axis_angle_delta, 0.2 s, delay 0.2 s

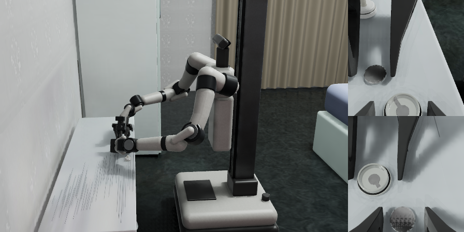R 530 -39 14, 10 74 -67, 99 -13 1, 31. L 512 10 11, -12 -89 -45, -99 13 0, 39. Base. Camera 416 1811 826, -8 -94 -34, -100 9 0

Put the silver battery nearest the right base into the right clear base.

right position: 0.1 0.1 -0.1; rotation: 0.73 -0.55 0.41 0.2; gripper: 1.5
left position: -0.1 0.0 0.0; rotation: 0.59 -0.16 -0.79 0.5; gripper: 2.4
base: 0.0 0.0 0.0
